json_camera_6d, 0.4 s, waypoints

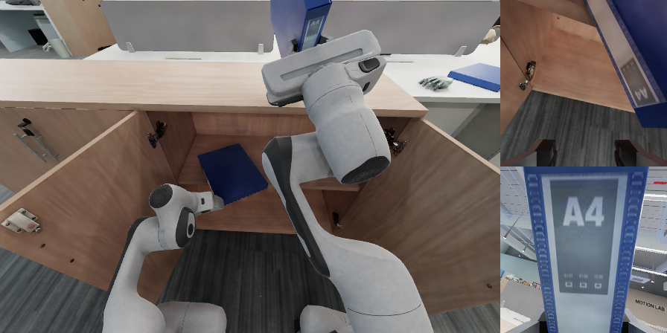R 110 -248 375, -21 -92 34, 95 -27 -13, 37. L -188 183 768, 19 37 91, 96 -25 -10, 44. Camera 1168, 0 -70 -71
{"right": {"position": [0.110, -0.248, 0.375], "rotation": [-0.211, -0.300, -0.930, 0.955, -0.267, -0.130], "gripper": 0.037}, "left": {"position": [-0.188, 0.183, 0.768], "rotation": [-0.188, -0.897, 0.401, 0.963, -0.249, -0.105], "gripper": 0.044}}

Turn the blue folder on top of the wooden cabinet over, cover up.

{"right": {"position": [0.108, -0.249, 0.390], "rotation": [-0.414, -0.181, -0.892, 0.843, -0.445, -0.301], "gripper": 0.000}, "left": {"position": [-0.186, 0.126, 0.715], "rotation": [-0.352, -0.907, 0.232, 0.897, -0.398, -0.194], "gripper": 0.044}}
